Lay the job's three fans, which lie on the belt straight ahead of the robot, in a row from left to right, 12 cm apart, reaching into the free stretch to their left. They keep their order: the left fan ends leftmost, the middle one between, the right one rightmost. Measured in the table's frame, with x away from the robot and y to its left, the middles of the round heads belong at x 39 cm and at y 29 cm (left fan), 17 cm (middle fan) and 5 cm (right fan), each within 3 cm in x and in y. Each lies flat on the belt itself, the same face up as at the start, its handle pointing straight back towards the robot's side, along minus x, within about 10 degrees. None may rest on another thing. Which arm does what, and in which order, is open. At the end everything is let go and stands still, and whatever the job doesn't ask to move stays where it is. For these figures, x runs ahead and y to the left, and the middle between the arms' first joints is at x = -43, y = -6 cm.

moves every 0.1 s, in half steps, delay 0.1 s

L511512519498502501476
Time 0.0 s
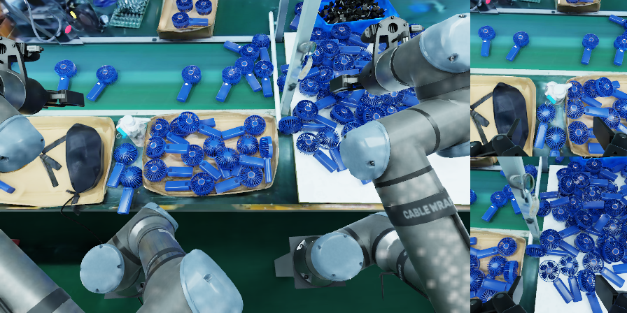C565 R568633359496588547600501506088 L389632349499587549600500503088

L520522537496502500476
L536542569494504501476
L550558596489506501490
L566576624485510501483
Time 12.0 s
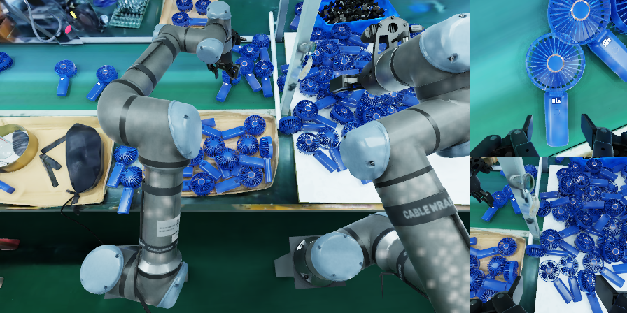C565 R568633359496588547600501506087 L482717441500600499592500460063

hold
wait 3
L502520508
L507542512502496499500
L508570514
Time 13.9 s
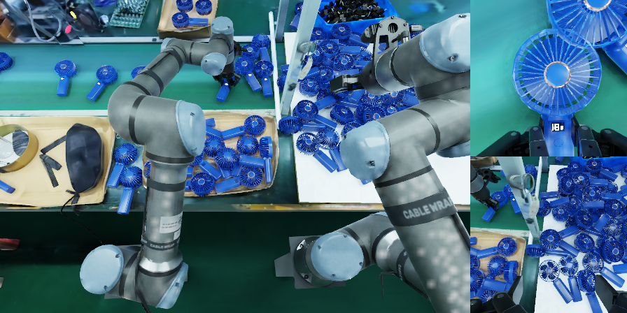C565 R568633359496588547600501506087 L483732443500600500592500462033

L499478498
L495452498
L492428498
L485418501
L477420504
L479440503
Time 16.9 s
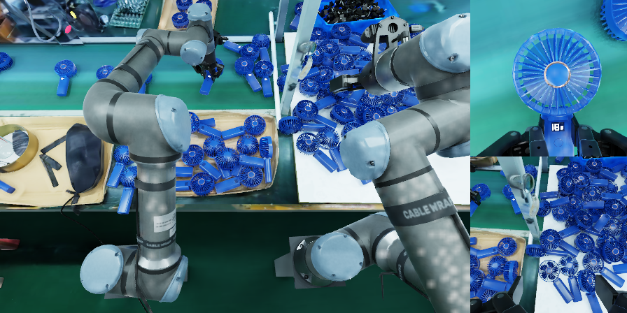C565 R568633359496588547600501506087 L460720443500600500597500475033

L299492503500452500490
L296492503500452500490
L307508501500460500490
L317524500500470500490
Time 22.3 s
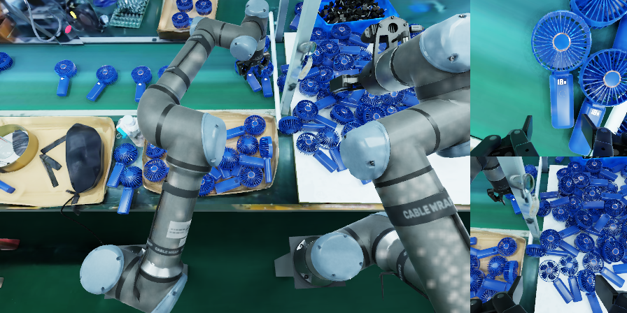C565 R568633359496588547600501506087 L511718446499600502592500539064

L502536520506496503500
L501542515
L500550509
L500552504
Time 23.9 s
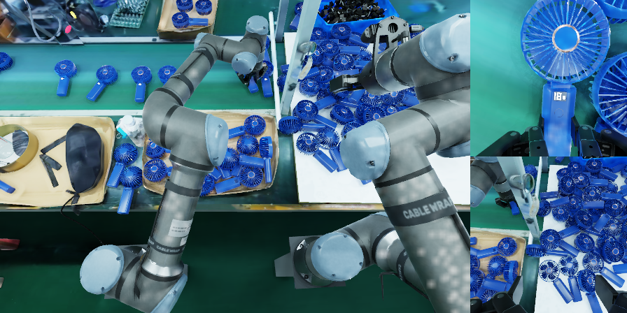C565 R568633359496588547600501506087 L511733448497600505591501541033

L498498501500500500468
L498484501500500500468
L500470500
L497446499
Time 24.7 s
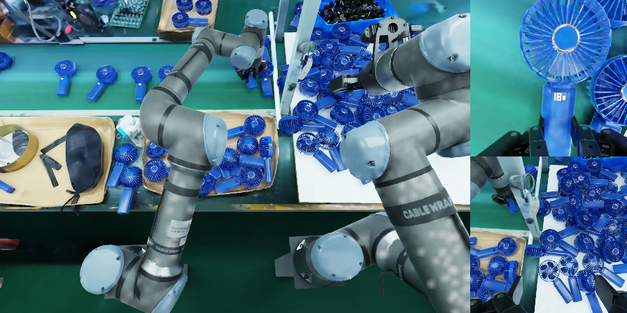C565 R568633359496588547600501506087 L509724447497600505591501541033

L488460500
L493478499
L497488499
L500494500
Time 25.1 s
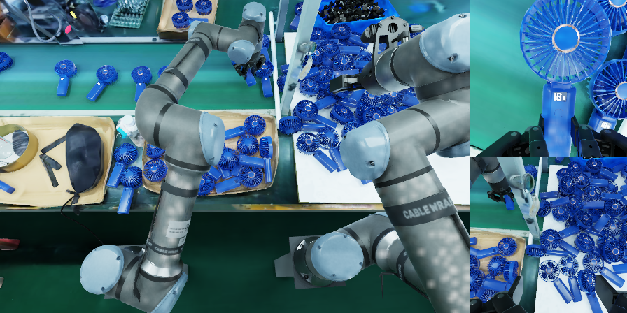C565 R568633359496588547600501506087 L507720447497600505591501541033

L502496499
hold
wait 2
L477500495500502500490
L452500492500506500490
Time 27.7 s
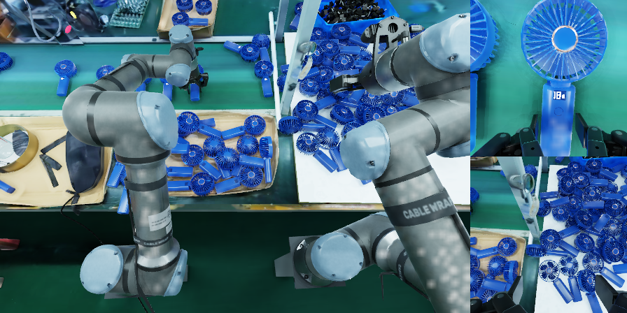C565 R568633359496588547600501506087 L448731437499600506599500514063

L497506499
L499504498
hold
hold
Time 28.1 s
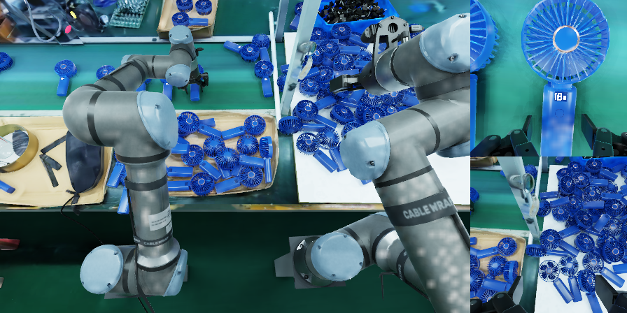C565 R568633359496588547600501506087 L448732437499600506599500514063

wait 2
L500480500
L501460502
L500422500
L498386501
L493350488
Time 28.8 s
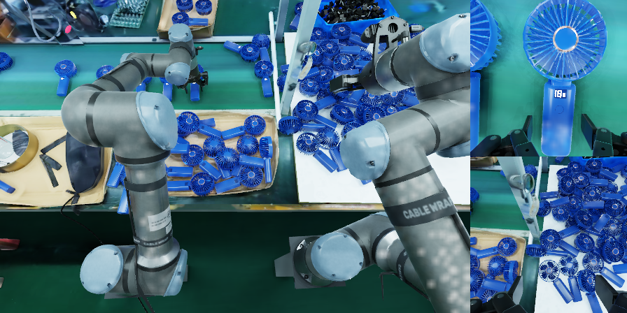C565 R568633359496588547600501506087 L448727437499600505599500514063

L486324474
L477320458
L468326447
L468352447
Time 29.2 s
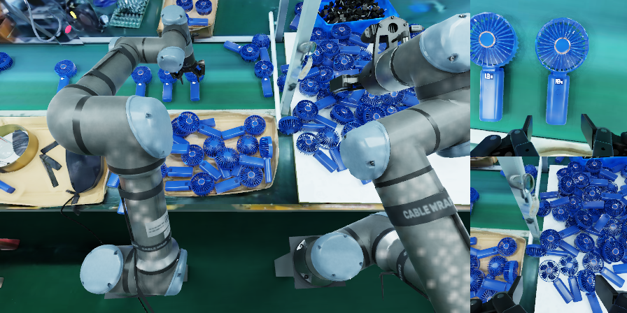C565 R568633359496588547600501506087 L446708434499600505599500514063

L471378447
L479416461
L487446473
L494470485
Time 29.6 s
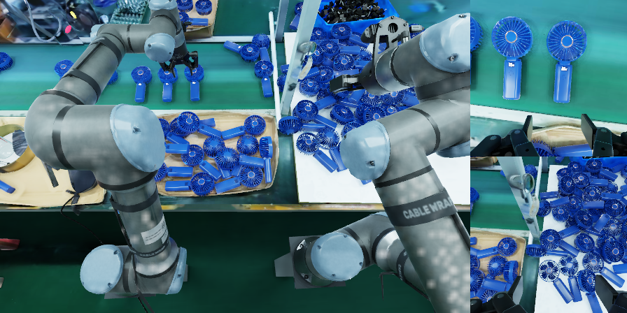C565 R568633359496588547600501506087 L443694428499600506599500514063

L498484492
L498490496
L499494498
L499494498
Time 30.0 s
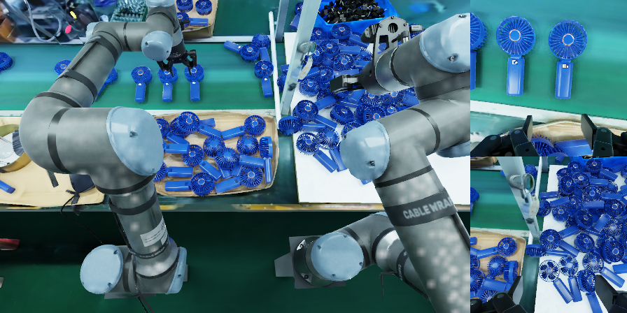C565 R568633359496588547600501506087 L442693427499600506599500514063

hold
hold
hold
hold
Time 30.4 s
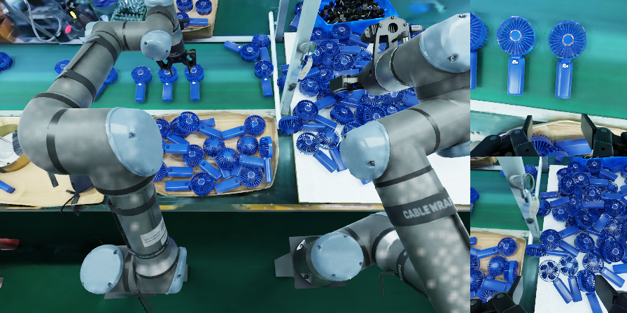C565 R568633359496588547600501506087 L442692427499600506599500514063

hold
hold
hold
hold
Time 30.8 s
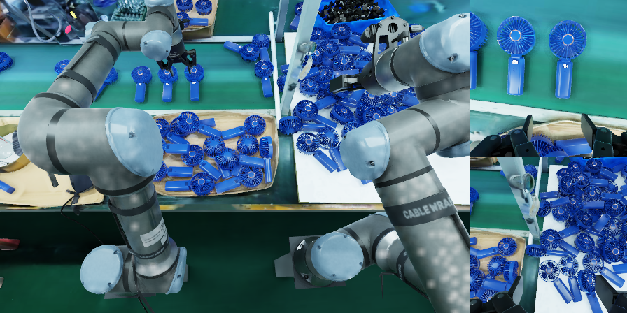C565 R568633359496588547600501506087 L442692427499600506599500514063

hold
hold
hold
hold
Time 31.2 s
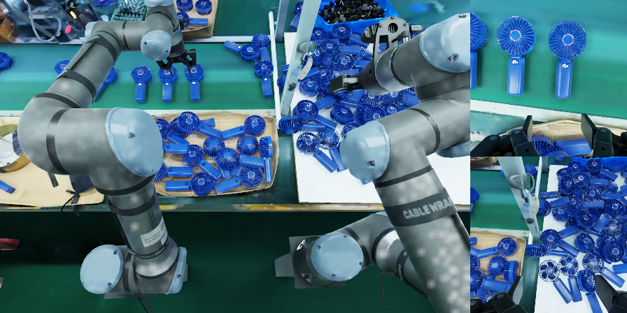C565 R568633359496588547600501506087 L442692427499600506599500514063

hold
hold
hold
hold
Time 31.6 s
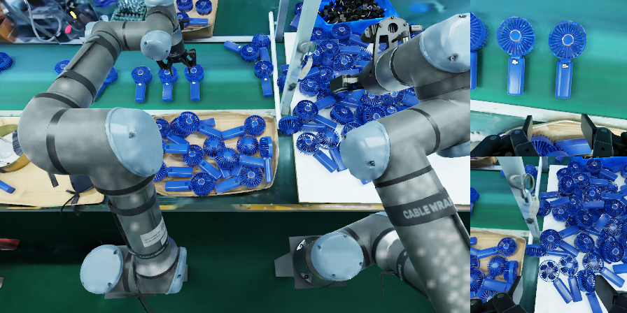C565 R568633359496588547600501506087 L442692427499600506599500514063

done
